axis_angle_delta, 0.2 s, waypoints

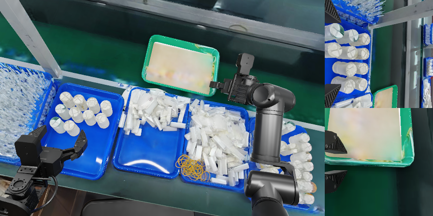R 592 -331 7, 47 11 -88, -15 -97 -20, 34. L 371 238 155, 80 -12 -58, -14 -99 0, 108. Camera 163 16 907, 34 -11 -93, -4 -99 10

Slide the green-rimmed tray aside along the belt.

right position: 0.6 0.3 -0.9; rotation: 0.34 0.68 -0.65 3.0; gripper: 3.1
